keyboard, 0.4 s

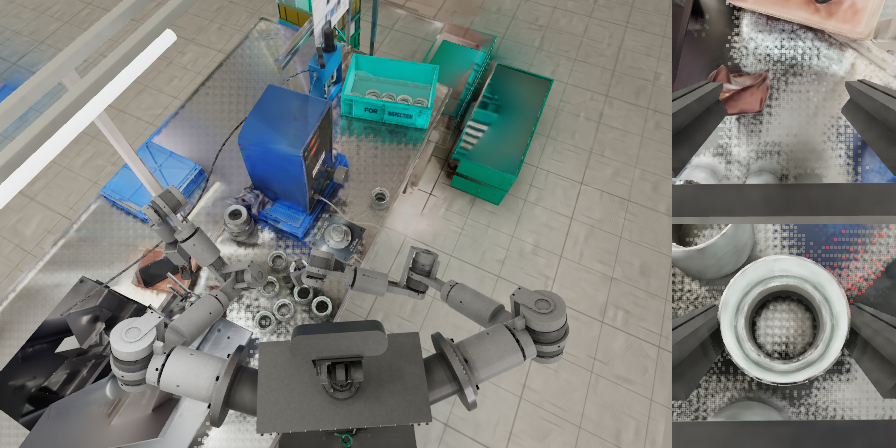R -167 1375 527, -23 87 44, 88 0 47, 70. L -509 1252 499, 1 100 -2, -5 2 100, 74. Camera 1390, -2 89 46, 100 2 0

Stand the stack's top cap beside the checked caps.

R> a1 r1 z4
